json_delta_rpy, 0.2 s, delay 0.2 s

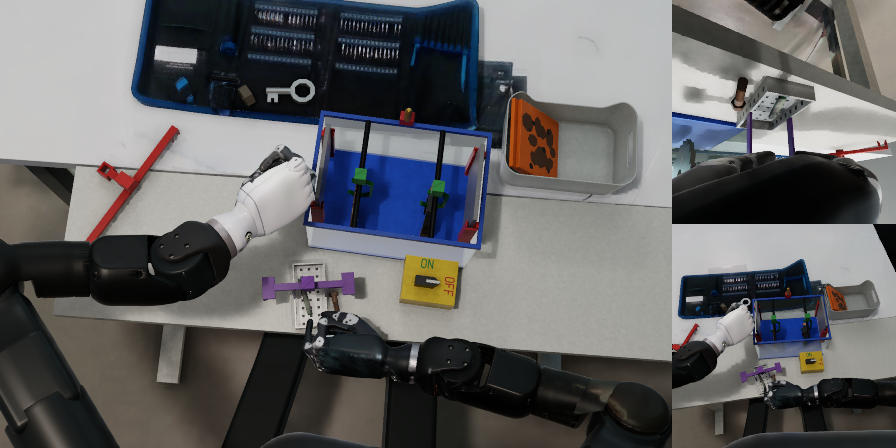R 311 71 69, 54 55 -64, -67 74 6, 14, tips -33 91 166, -35 131 177, -33 94 115, -52 95 112, -70 99 108. L 486 155 209, 75 20 -63, 33 -94 10, 22, tips 4 93 163, 5 139 176, 14 99 111, 32 102 111, 50 107 111. Camera 145 10 1279, 25 5 -97, 20 -98 0

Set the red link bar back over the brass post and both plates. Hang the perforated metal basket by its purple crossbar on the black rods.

{"right": {"position": {"x": 1.8, "y": -3.8, "z": -6.6}, "rotation": {"roll": 0.1, "pitch": 0.8, "yaw": 2.2}, "grip": 0.24}, "left": {"position": {"x": -5.8, "y": 19.9, "z": -8.1}, "rotation": {"roll": -0.9, "pitch": -1.2, "yaw": 3.9}, "grip": 0.37}}
